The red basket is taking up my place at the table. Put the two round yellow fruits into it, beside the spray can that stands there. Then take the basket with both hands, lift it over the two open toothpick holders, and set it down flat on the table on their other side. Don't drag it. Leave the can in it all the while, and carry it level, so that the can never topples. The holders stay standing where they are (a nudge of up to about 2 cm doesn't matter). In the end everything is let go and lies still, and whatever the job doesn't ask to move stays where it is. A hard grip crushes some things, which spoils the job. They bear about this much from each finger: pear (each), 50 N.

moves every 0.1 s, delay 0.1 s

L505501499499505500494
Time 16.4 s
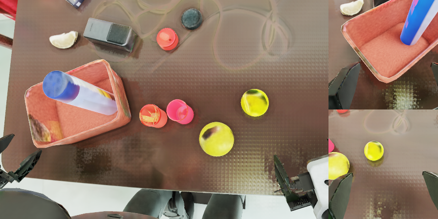C572 R522636255473559576595504530082e518631191 L383638258536557574591494460082e382637197

L510502497499510500494
L521503495498519501500
L529503494498525501500
L539504493497532501500e491485495
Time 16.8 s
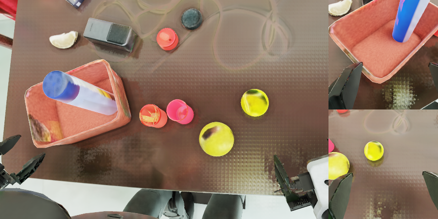C572 R522636255473559576595504530082e518631191 L389640256548559565583493445077e381635197

L545504493497536502500e487482498
L553504493497540502500
L557503495499540501500
L565504497500539501500
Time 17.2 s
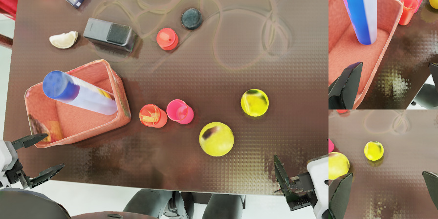C572 R522636255473559576595504530082e518631191 L405641254569563536552492415077e377631200

L571505498501538501500e481488543
L575505501501532500500e484489556
L576505503501526498500
L574504509502515496500
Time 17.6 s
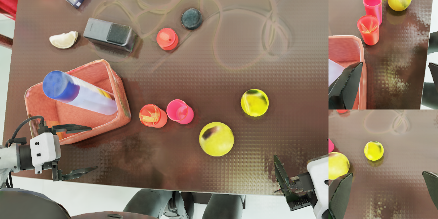C572 R522636255473559576595504530082e518631191 L430641256578561512515500401077e375629218

L570507511501507496500
L568509515501500496500
L566510519502495497500e549517555
L564514525503493500500e552511545
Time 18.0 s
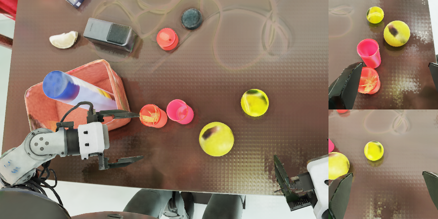C572 R522636255473559576595504530082e518631191 L456640262584553513512505401077e387635241

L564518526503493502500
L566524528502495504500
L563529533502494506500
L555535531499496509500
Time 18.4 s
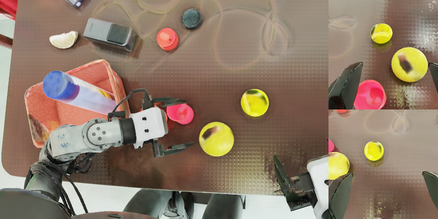C572 R522636255473559576595504530082e518631191 L476646268582555517517505402077e404638251

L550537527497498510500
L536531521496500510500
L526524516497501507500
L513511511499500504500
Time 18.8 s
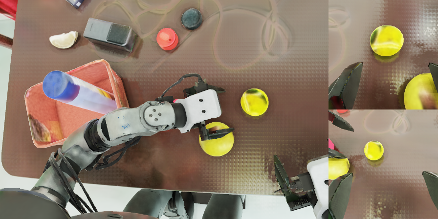C572 R522636255473559576595504530082e518631191 L493661276574566514519500402077e419635255

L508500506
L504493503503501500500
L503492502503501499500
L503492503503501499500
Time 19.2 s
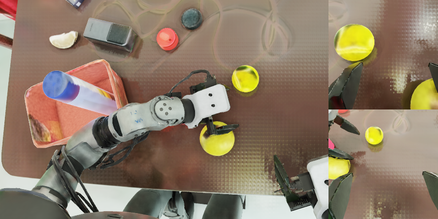C572 R522636255473559576595504530082e518631191 L494663277573567514519499402077e421634256

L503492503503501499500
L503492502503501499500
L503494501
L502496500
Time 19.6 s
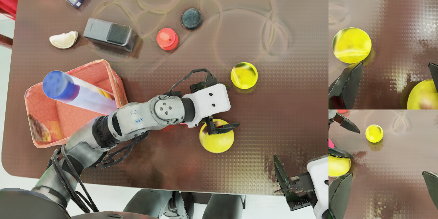C572 R522636255473559576595504530082e518631191 L494662277573567515519501402077e422634256

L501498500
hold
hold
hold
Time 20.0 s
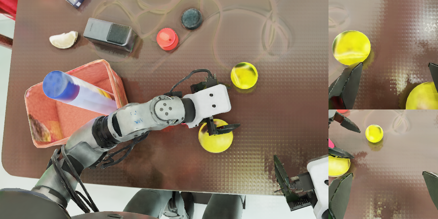C572 R522636255473559576595504530082e518631192 L495661277573566515518502402077e421633256

hold
R496504507498497499500 L496493497499501498505
R493508515496495498500 L492487494498502496505
R486516529493491496500 L483479484497507496500
R482523537491489495500 L475476476496510498500
R475532546489486494500e516489544 L471480471498515504500
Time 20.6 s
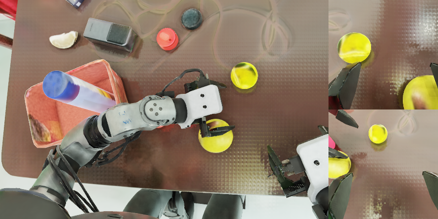C572 R518639263467564570592503540082e522630200 L489655275576564511513501401080e417632257

R472539550487486493500e512489552 L471487469500517509500
R469541549487485493500 L470498472503519515500
R471542546488487492500 L470506472504519517500
R478536535490490492500 L475511478504515516500
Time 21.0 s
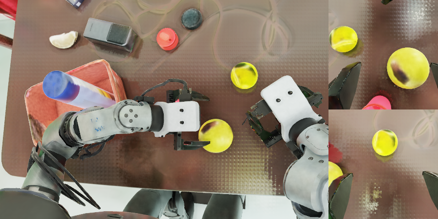C572 R508651282461574554584503555082e525627216 L479651266568573499492507401080e411627260

R485530527493493492500 L481512481504512514500
R493517515496497495500 L489509489502507509500
R497506508499498497500 L493506495500503505500e496492502
R500498505 L496504499e495495501
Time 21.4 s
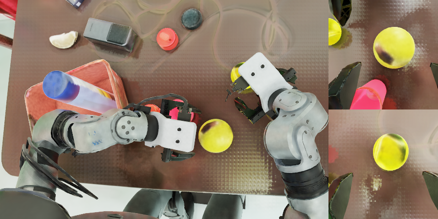C572 R505660287463581545580504559082e524627226 L475653262559581496479510403080e410623262

R500494505503500499500 L497502500
R500492506504500499500 L498503500
R500492506504500500500 L498502501
R500493505 L499502500
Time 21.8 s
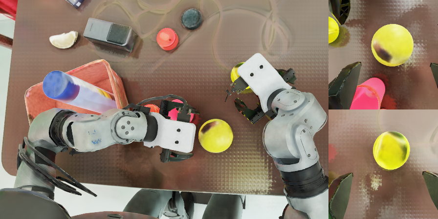C572 R504660288463581546580503560082e524627226 L475653262559581496479510403080e409622262

R500495504
R500497502
hold
hold
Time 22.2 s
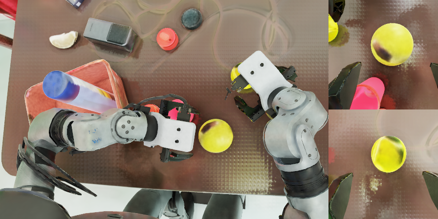C572 R505659289463580547580502560082e524627226 L474654262558581495480509402080e409622262

hold
hold
R498506505 L505507500
R497511510 L510514500
R493522515 L518526501
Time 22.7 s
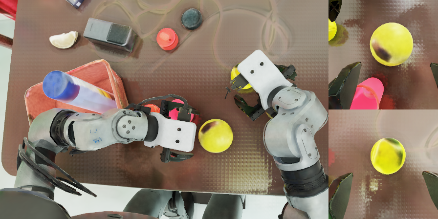C572 R504659291463579548580502560082e522628227 L475656261558581494480507402080e410623262

R489530516 L524532502
R489529514 L523531502
R492525511 L520527502
R494519509 L516520502
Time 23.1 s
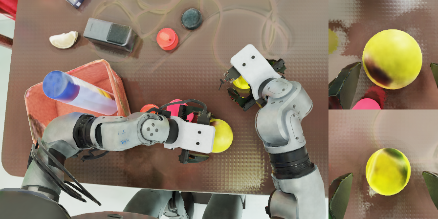C572 R501668296463580548581502559082e518631231 L483666261558581495480507402081e415627260

R493517508 L514517501
R496511504 L508509501
R498506501 L504504500
L502500499
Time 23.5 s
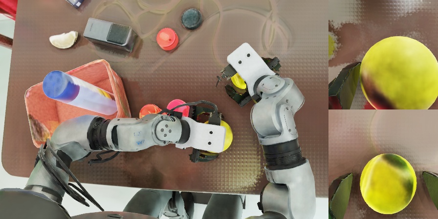C572 R499672298463580548581502559082e516632233 L485671261558581495481508402081e418629259

R498501500 L502499500
R498501499 L502499500
L502499499
L502499499
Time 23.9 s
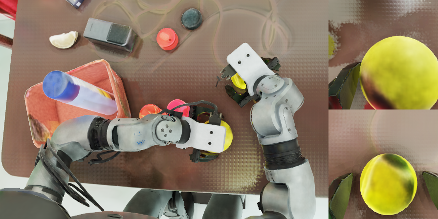C572 R499672298463580547580502559082e516632233 L486671261558581496481508402081e418629259

L501499499
hold
hold
hold
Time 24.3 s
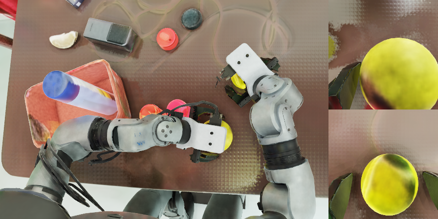C572 R499672298463580547580502560082e516632233 L486671261558581496480509402081e418629259

hold
R500500500500500500460 L500500500500500500469
R500500500500500500460 L500500500500500500469
R500500500500500500466 L500500500500500500478
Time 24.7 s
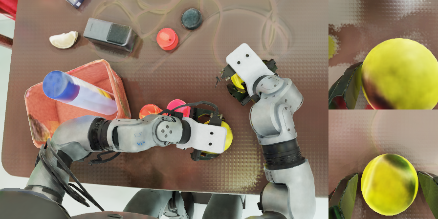C572 R499672298463580547580502560056e516632233 L486671261558581496480509402073e418629259

R500500500500500500480 L500500500500500500478
R500500500500500500481 L500500500500500500478
R500500500500500500481
R499491499 L499490499500499497490
R499482498 L499480499499499493490
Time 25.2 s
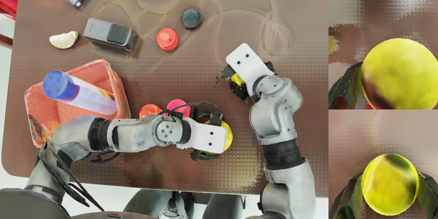C572 R499672298464580547580501559055e517632233 L486671261558581496480509402072e416629259

R497471492500497500490 L496460497498498486490
R494463486500495501490 L493446497498497482490
R490466472500491501490 L482438491496495479490
R485472460500489502490 L474436488495494479490
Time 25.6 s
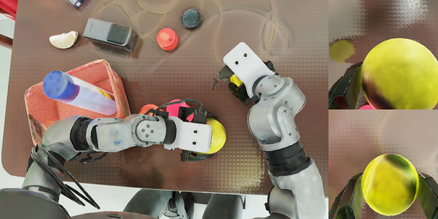C572 R498662293463581545577500564055e520629230 L482656260571570496486508401072e408630258

R482483450500486502490 L458445485492492482490
R480488447501485502490 L449451482491492484490
R482496451502485502490 L437466480489491489490
R484501456502487502490 L434474478488491492490
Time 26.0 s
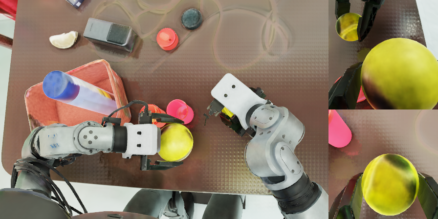C572 R491659274454581537566503575055e524629220 L464642256582557497499497400072e392631248

R487507467503489501490 L435484479487492495490
R489511473503491500490 L441486482489493494490
R492515482502494500490 L443487490492492495490e472488428
R496519487502496500490 L440489499496490498490e483487434
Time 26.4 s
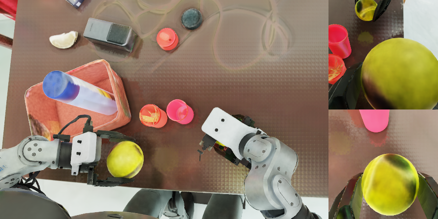C572 R487662264450580532557503582055e524630211 L444640248584554493507477403072e376629230

R497520491 L434490506499488500490
R499520493 L427491513500485501490
R499518496 L426493524503483504490
R500517497 L429494532505482507490
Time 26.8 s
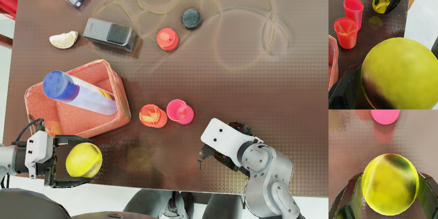C572 R486668262449579533555501584055e523631206 L422638249585553502521470407072e371625211

R500512497 L438495544508481510490e493476502
R501507497 L443497552510480513490e491474511
R501504497 L456503552510484513490
R501503497 L466508548508488511490
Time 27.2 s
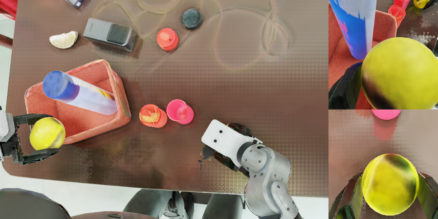C572 R486671262449579533555501584055e523632205 L400636268574561529546486412072e369618211

R501503497 L480520534502495509490
R501503497 L490527524499500507490
R500502498 L502536512496506505490
R500502499 L508540507495509505490
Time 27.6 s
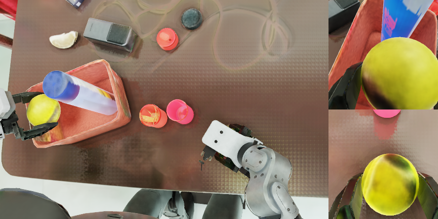C572 R486672261449580532555501584055e522632204 L396642277568566532548493413072e369616217

L509542502494509505490
L507542500494507505490
L504539498495504505490
L503535498496503505490
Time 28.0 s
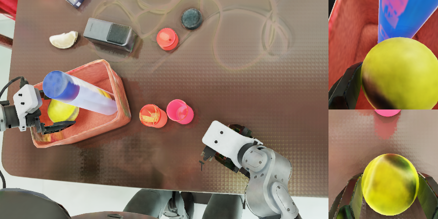C572 R486672261449580532555502583055e522632204 L401657279568571521539490408072e370619223

L501528498497501505490
L500524499498500505490
L499520499499500504490
L499517500500500504490
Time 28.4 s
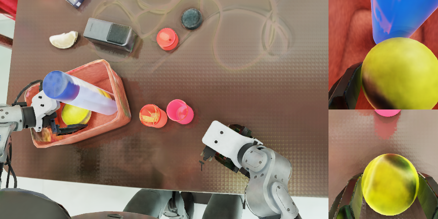C572 R486672261449580532555502583055e522632204 L402666278565574518538489408072e371622224

L497510501500499503490
L497504501
L497500501
L497500501
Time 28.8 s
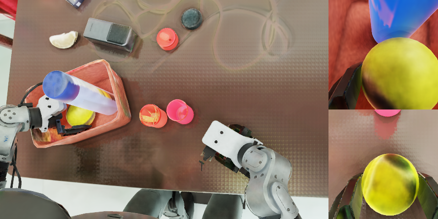C572 R486672261449580532555502583055e522632204 L402668278563575518538490408072e372624224

L497499501
L497499500
L497499500
L497500501
L498499501
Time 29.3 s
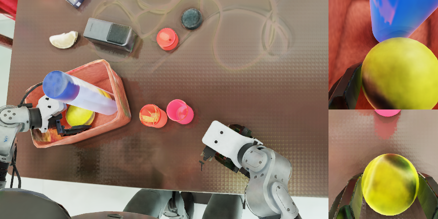C572 R486672261449580532555502583055e522632204 L402669278563576518539490408072e372623224

hold
hold
hold
hold
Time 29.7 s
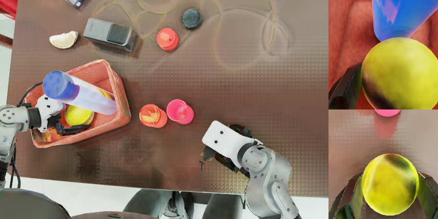C572 R486672261449580532555502583055e522632204 L401668278562576519539491408072e371623224

hold
R500499500500500499528 L500500500500501500514
R500499500500500499528 L500499500500501500510
R500499499500500499521 L500500500500500500508
L500501498
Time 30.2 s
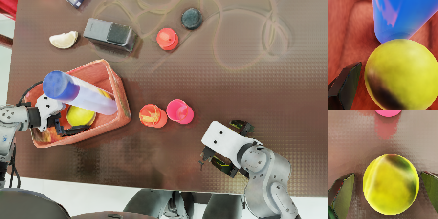C572 R486672261449580532555501583081e523631204 L402668279563576519538492408080e371623224

R506492498 L497492499499498499500
R511486495 L495482500499497498500
R522472491 L491461499500495494500
R529463488500501500500 L490446500502493491500
